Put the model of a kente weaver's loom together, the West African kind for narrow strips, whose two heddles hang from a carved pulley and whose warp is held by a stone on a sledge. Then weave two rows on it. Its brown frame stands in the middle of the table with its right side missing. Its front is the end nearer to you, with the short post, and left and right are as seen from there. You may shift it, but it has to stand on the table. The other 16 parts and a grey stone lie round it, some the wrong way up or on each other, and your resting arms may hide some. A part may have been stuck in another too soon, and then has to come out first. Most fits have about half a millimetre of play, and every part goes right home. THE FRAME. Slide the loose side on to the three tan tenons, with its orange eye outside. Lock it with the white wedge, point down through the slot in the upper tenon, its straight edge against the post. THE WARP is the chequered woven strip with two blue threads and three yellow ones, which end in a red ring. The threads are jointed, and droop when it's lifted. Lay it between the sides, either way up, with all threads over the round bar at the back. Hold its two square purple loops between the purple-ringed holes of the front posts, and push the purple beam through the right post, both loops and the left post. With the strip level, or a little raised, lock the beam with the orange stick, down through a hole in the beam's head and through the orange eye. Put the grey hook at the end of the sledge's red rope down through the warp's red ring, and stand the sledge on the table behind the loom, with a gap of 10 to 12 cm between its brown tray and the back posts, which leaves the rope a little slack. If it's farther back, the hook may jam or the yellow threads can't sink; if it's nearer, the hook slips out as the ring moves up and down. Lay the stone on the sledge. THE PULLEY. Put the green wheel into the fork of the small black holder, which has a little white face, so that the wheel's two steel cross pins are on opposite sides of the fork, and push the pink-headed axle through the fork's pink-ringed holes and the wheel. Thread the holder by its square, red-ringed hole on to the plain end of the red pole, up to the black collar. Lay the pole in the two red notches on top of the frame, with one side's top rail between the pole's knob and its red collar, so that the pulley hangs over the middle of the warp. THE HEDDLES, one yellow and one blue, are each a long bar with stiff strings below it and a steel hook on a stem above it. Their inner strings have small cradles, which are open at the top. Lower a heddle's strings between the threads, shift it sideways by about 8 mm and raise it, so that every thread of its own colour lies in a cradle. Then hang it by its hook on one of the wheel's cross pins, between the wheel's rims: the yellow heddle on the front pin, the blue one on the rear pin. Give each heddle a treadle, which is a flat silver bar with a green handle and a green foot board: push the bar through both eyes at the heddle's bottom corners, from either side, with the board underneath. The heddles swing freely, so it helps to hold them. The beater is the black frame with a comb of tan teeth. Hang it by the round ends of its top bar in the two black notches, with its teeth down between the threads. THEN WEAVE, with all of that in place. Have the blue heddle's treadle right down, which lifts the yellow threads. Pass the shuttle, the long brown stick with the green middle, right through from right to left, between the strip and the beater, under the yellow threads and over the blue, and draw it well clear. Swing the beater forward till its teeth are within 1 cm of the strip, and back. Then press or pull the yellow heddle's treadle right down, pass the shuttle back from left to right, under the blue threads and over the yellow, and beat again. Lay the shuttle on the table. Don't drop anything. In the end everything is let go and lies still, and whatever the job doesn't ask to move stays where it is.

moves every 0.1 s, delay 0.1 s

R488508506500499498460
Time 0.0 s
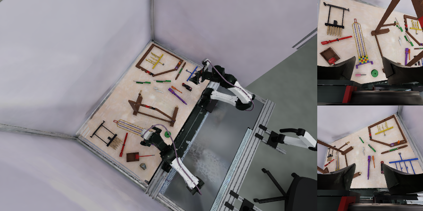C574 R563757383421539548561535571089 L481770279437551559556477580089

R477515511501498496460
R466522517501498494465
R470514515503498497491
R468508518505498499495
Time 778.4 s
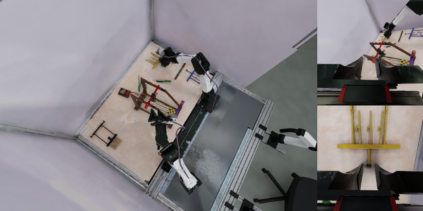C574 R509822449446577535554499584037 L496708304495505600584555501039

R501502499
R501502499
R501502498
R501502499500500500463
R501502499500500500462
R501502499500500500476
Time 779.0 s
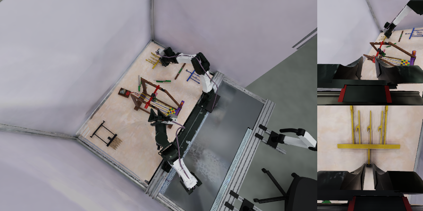C574 R509822449446577535554499584019 L496708304495505600584555502039

R501502499500500500485
R502502499500500500485
R502502498499500500485
R502502498
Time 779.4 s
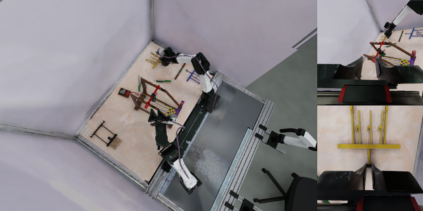C574 R509822449446576536554499584015 L496708304494505600584555502039

R502502497
R502502497
R502502497
R502502497
R502502497
R503502497
R503502498
R503502498
R502502497
R502502497
R502502497
R502502498
R502502497
R502502497
R502502497
R503502498
R503502498
R503502498
R502502497
R502502497
R502502497
R502502497
R502502498
R502487497
R502473498
R502458494499499500490
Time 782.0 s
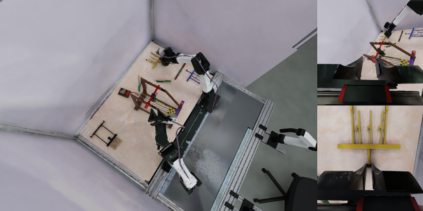C574 R509822449446576536554499584015 L496708304494505600584554502039

R500444493499498501490
R496431484499496506490
R490421478499494511490
R487431483501494512490
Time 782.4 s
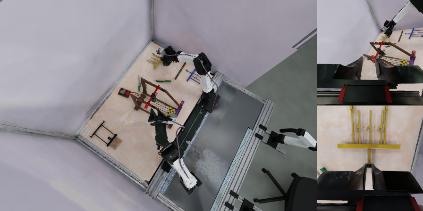C574 R512818446450580532554501584015 L496708304494505600584554502039

R484431470499491515490
R482435456496488517490
R481432441493485519490
R483442452495487517490
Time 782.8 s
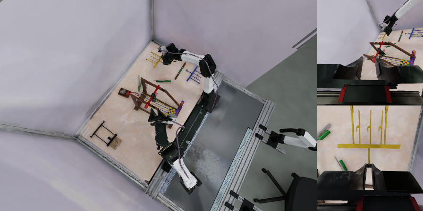C574 R511802437440576525549510587015 L496708304494505600584554502039

R483440451495486518490
R485441448494486518490
R486438437491484519490
R487445450494487517490
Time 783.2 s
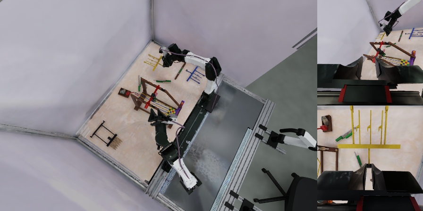C574 R509789423429569513538521590015 L496708304494505600584554502039

R486440448494486519490
R488441446493486519490
R488437436491484520490
R489445449494486517490
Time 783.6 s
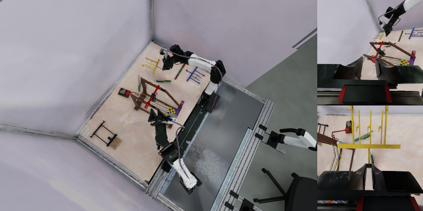C574 R507778409420561500525533591015 L496708304494505600584554502039

R489440448494486518490
R490440446494487518490
R489435436494485519490
R491443449496487518490
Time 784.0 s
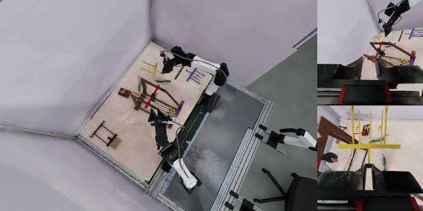C574 R505767394415551487512542590015 L496708304494505600584554502039

R492439449499489518490
R492439449500490518490
R490436437502490517490
R492444452503492516490
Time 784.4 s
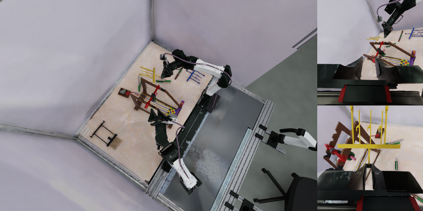C574 R503756378413542475498547588015 L496708304494505600584554502039

R492439457505495517490
R491433459506497518490
R489424449507497520490
R492431457506496519490
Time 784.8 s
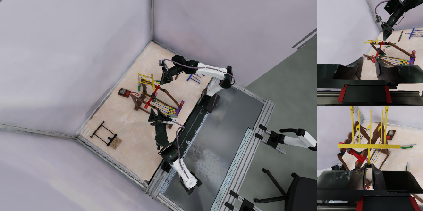C574 R501748362413538470489545588015 L496708304494505600584554502039

R495429455504495519490
R498440461501493516490
R497433443500489517490
R499443449498488515490
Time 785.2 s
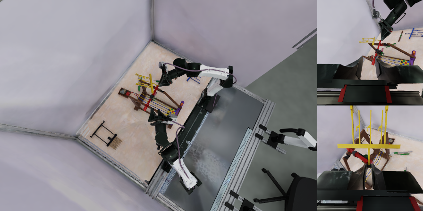C574 R499739356409535476490537592015 L496708304494505600584554502039

R501446454497488515490
R505451462495487514490
R506453467495488513490
R506453467495487514490
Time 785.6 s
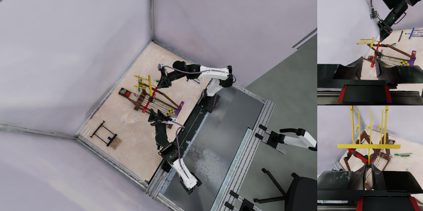C574 R497737352409535477490535593015 L496708304494505600584554502039

R506453467495487514490
R506453467495487514490
R506453467495487514490
R506452467495487514490
R506453466495486514490
R506453466495486514490
R506452466495486514490
R506452466495486514490
R506452466495486514490
R506452466495486514490
R506453466495486514490
R506452466495486514490
R506452466495486514490
R506455468495487514490
R506457469495487513490
R507459471496487513490
R507462472496487513490
R507464474496488512490
R507466475496488512490
R508469477496488512490
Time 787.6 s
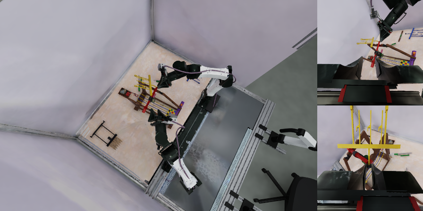C574 R497738353409535478491535593015 L496708304494505600584554502039

R508471478496488511490
R507471479496488511490
R506471478496488511490
R506473477496487511490
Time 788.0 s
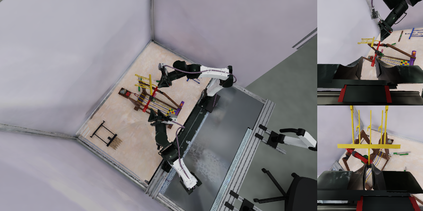C574 R498739354409536479493535593015 L496708304494505600584554502039

R506475477496487511490
R505475477496487511490
R504475476497487511490
R503475476497487511490
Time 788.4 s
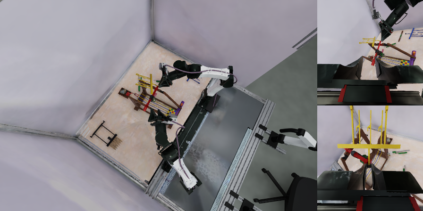C574 R499741356409537481495535594015 L496708304494505600584554502039

R502476476497487511490
R502474476497486511490
R501472475497486512490
R501468474497486513490
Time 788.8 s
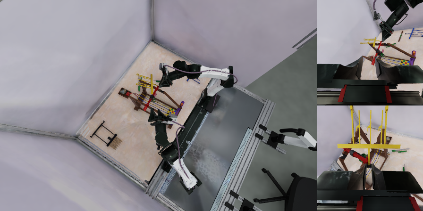C574 R499743357409538482496535594015 L496708304494505600584554502039

R501468473497486513490
R501467472497486513490
R501467472497486513490
R501466472497486513490
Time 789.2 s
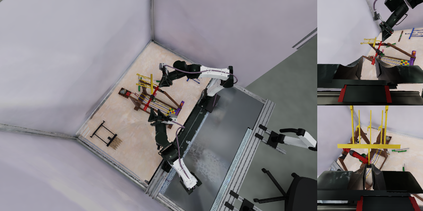C574 R500743357410539482496535593015 L496708304494505600584554502039

R501466472497486513490
R501468474497486513490
R501470475497486512490
R501472477497486512490
R501473477497486512490
R501475477498486512490
R501474476498486512490
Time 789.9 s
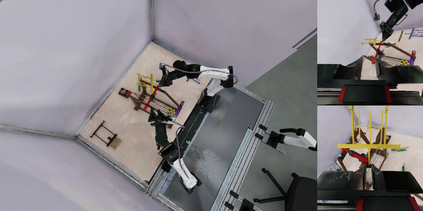C574 R500745359410540483498536593015 L496708304494505600584554502039

R500471476498486513490
R500469476498486514490
R500470476498486514490
R500471476497486514490
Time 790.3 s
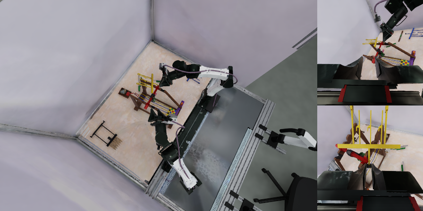C574 R500748360410541484499535594015 L496708304494505600584554502039

R500471475497486513490
R500472475497486513490
R500474477498486512490
R500476478498487511490
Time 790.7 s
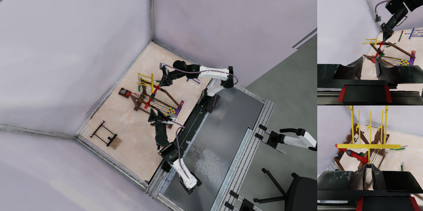C574 R500748361410540484499535594015 L496708304494505600584554502039

R500476478498487510490
R500476478498487510490
R500476478498488510490
R500476478498488510490
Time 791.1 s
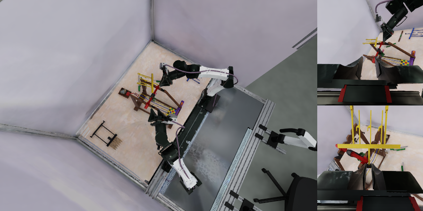C574 R500748361410539483498536593015 L496708304494505600584554502039

R500476478498488510490
R500476478498488510490
R500476478498488510490
R500476478498488509490
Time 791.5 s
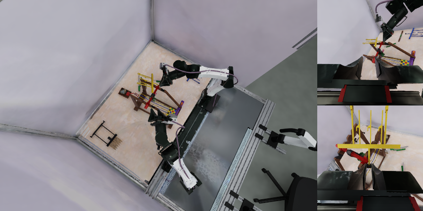C574 R500748361410539482497536593015 L496708304494505600584554502039

R500479481499489508490
R500482484499491507490
R500485486499492506490
R500488489499494505490
R500491492499495504490
R500494494500497503490
R500497497500498502490
R500500500500500500490
R503498503
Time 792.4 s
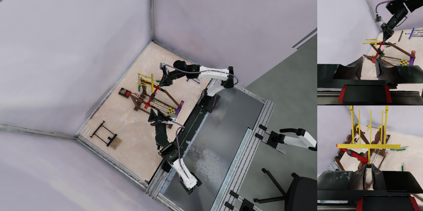C574 R501749361410539482497536593015 L496708304494505600584554502039

R503490506
R503486508501499504490
R502484506501499505490
R503483506501498506490
